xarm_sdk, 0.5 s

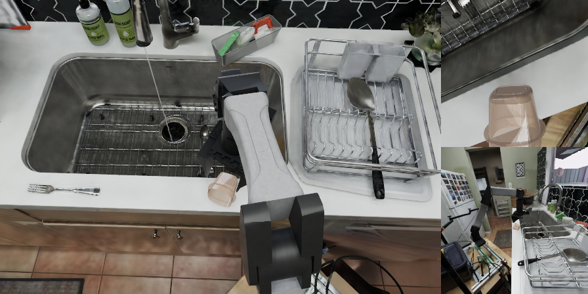R 326 -174 354, -4 9 -99, -95 -31 1, 74. Camera 150 0 1001, 33 -31 -89, -69 -73 0
arm.set_servo_cartesian([325.7, -174.0, 354.4, 179.6, 5.8, -72.1])
arm.set_gripper_position(850)

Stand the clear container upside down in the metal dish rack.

arm.set_servo_cartesian([325.0, -173.5, 347.0, 180.3, 8.1, -72.5])
arm.set_gripper_position(848)
